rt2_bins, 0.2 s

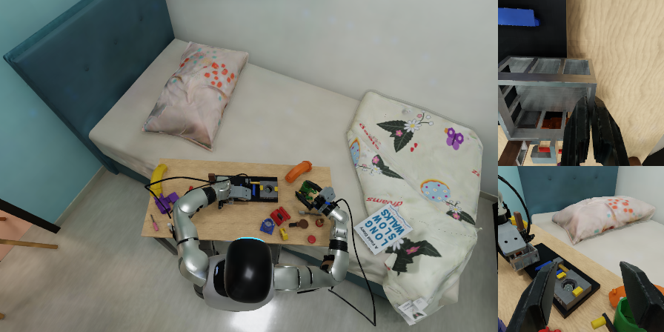R 333 -214 289, 67 74 0, 74 -67 0, 60. L 314 91 143, 0 0 -100, -100 -3 0, 4. Camera -105 -14 1226, 48 1 -87, 6 -100 2

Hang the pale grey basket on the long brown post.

0 128 128 128 128 128 128 61 131 128 128 128 128 128 255
